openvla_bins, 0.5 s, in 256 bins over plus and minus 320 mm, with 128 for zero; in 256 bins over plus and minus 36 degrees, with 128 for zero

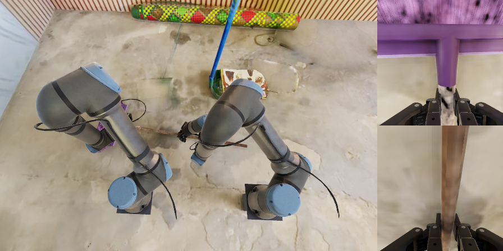R -59 61 1212, -48 29 83, -16 90 -41, 20. L -378 7 1223, 3 26 96, 17 -95 26, 19. Camera 1183, 0 -40 -92

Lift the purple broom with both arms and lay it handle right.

128 128 131 129 126 124 0 128 130 130 128 126 124 0
